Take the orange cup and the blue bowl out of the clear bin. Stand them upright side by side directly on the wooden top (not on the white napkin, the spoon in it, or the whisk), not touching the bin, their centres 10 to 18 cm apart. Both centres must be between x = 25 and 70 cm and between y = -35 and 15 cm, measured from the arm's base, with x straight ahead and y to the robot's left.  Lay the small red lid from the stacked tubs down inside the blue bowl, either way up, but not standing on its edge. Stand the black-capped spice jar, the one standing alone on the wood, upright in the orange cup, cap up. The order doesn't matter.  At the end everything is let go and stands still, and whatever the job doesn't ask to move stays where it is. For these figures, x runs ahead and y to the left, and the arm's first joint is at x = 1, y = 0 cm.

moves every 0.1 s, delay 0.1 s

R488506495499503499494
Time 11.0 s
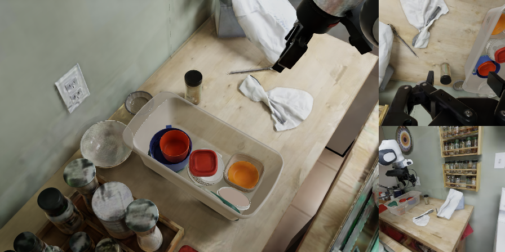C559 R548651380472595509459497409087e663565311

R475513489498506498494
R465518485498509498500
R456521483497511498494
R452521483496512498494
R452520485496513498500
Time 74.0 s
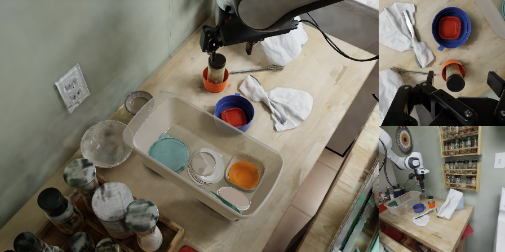C559 R525675400500600501403500475087e615559340

hold
hold
hold
hold
hold
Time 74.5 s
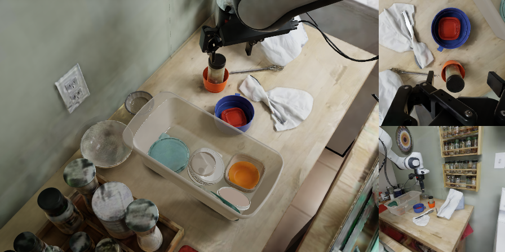C559 R525675400499600501403500476087e615559340

hold
hold
hold
hold
hold
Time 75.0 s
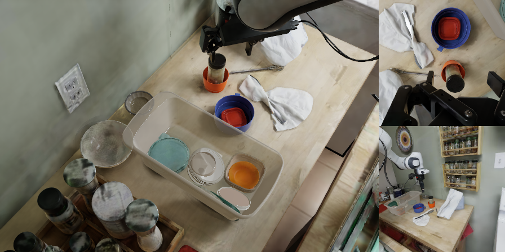C559 R525675400499600501403500476087e615559340

hold
hold
hold
hold
hold
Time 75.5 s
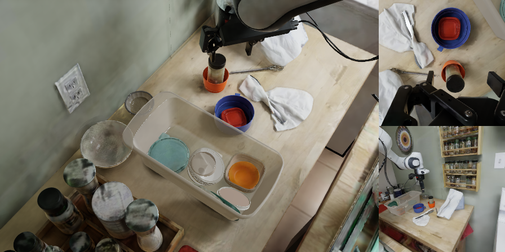C559 R525675400499600501403500476087e615559340

done
